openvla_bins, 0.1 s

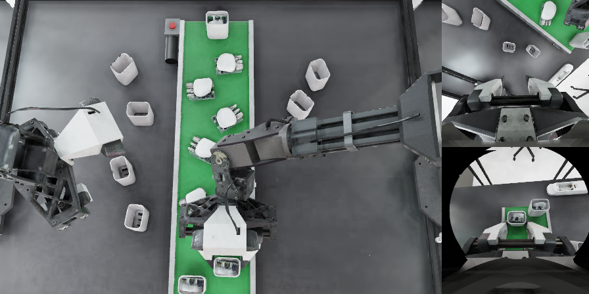R 11 191 727, 0 87 49, -100 -2 4, 42. L -231 58 677, 2 27 96, 50 83 -24, 56. Camera 817, -2 -28 -96

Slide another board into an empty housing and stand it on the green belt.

128 128 128 128 128 128 234 128 128 128 128 128 128 227
